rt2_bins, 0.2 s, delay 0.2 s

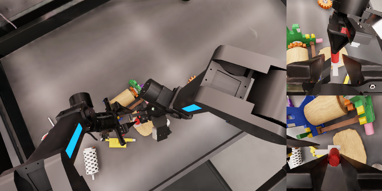R 352 -3 86, 16 48 -87, -27 -82 -50, 23. L 364 30 108, -29 -65 -70, -96 19 23, 39. Camera 298 22 767, 16 -11 -98, -58 -81 -1

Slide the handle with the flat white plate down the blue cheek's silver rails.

0 128 128 128 128 128 128 255 128 128 128 128 128 128 136
